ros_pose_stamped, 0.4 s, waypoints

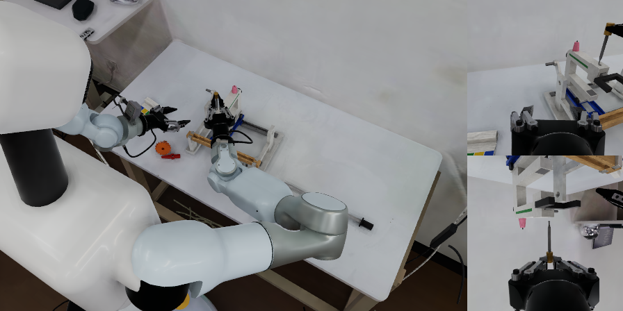R 577 75 247, 79 62 0, -62 79 0, 13. L 536 198 119, 83 -24 -50, -27 -96 0, 72. Camera -99 -422 1183, 46 30 -84, 52 -85 -2
right_pose: {position: {x: 0.5768, y: 0.0748, z: 0.2470}, orientation: {x: -0.230, y: 0.668, z: 0.233, w: 0.668}}
right_gripper: {position: 0.0126}
left_pose: {position: {x: 0.5359, y: 0.1985, z: 0.1189}, orientation: {x: 0.859, y: -0.118, z: 0.494, w: 0.069}}
left_gripper: {position: 0.0723}

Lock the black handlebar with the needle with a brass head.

right_pose: {position: {x: 0.5821, y: 0.0663, z: 0.2473}, orientation: {x: -0.211, y: 0.674, z: 0.209, w: 0.677}}
right_gripper: {position: 0.0000}
left_pose: {position: {x: 0.5359, y: 0.1985, z: 0.1190}, orientation: {x: 0.858, y: -0.118, z: 0.494, w: 0.069}}
left_gripper: {position: 0.0716}
